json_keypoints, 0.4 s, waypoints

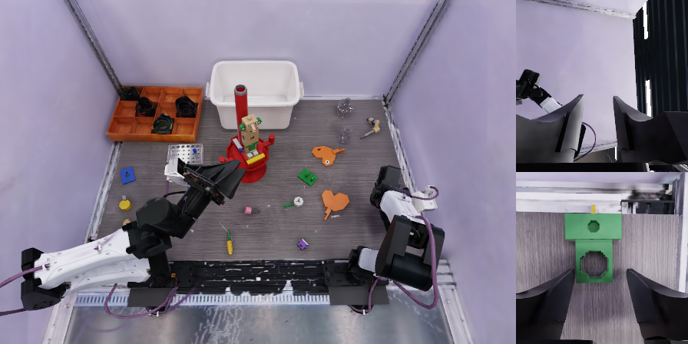R 173 -465 39, -2 -72 -69, -100 -1 4, 71. L 162 52 401, 79 -57 21, -3 30 95, 38. Camera -171 7 968, 49 -1 -87, -1 -100 0
{"right": {"points": [175.2, -377.7, 121.7, 218.3, -464.2, 37.3, 127.6, -465.0, 40.7]}, "left": {"points": [67.2, 120.6, 375.7, 161.2, 60.4, 428.6, 163.2, 42.9, 373.0]}}

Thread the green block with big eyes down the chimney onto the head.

{"right": {"points": [179.7, -387.7, 114.2, 226.2, -473.8, 31.4, 136.1, -475.6, 31.6]}, "left": {"points": [66.2, 119.9, 377.4, 161.0, 59.5, 428.5, 162.5, 42.8, 373.3]}}
